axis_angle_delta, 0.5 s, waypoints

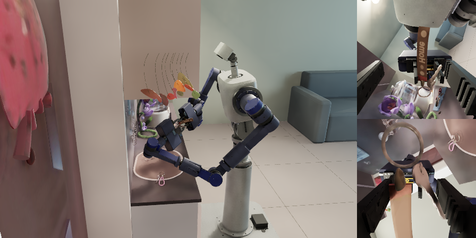R 350 91 217, 56 82 -16, -44 12 -89, 41. L 369 177 248, -61 -77 19, -42 11 -90, 58. Camera 534 1778 871, -9 -93 -34, -100 10 0

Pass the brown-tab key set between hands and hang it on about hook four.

right position: -0.2 -0.3 0.4; rotation: 0.77 -0.57 0.28 0.2; gripper: 0.0
left position: 0.3 0.1 0.2; rotation: 0.99 0.12 -0.11 2.4; gripper: 5.8
